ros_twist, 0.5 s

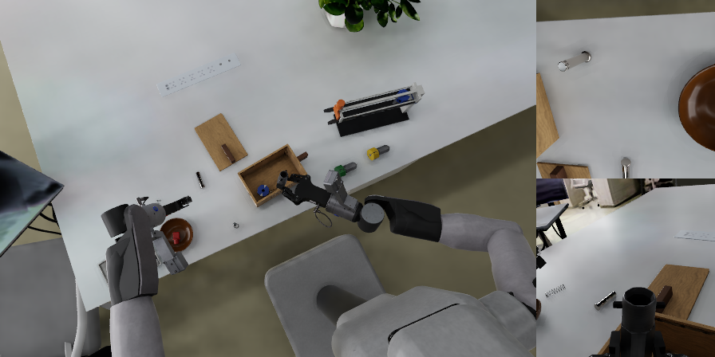R 448 46 155, 74 65 -18, 61 -76 -23, 25. L 513 331 143, 20 -37 -91, 4 93 -36, 27. Camera 283 172 1120, 20 -9 -98, -41 -91 0

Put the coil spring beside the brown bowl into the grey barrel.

right_twist: {linear: {x: -0.001, y: 0.001, z: 0.000}, angular: {x: 0.00, y: 0.00, z: 0.00}}
right_gripper: {position: 0.012}
left_twist: {linear: {x: 0.073, y: 0.076, z: -0.055}, angular: {x: 0.42, y: -0.18, z: -0.26}}
left_gripper: {position: 0.026}
